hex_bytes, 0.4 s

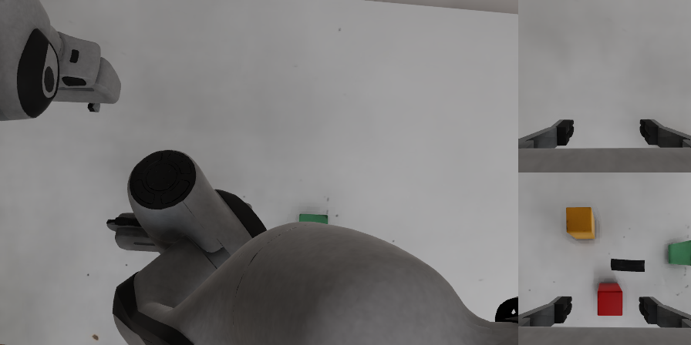R -95 789 199, 1 100 -1, 100 -1 -6, 77. L -321 790 446, 0 100 -1, 100 0 -5, 77. Camera 898, 0 93 38, 100 0 0

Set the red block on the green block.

7008637F580080080000580080080080080080001A
